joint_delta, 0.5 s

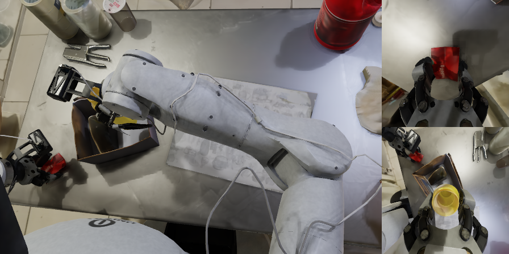R joints -18 -77 22 -97 -25 0 70, 384 145 225, 15 62 -77, 97 -24 -1, 59. L joints 127 -37 -109 -113 49 -36 -48, 248 401 11, 25 -24 -94, -70 -72 0, 58. Camera 158 -195 863, 26 19 -95, 8 -98 -18

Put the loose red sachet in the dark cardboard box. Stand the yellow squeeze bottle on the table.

R582496517504571519530459 L504505497497497504503459
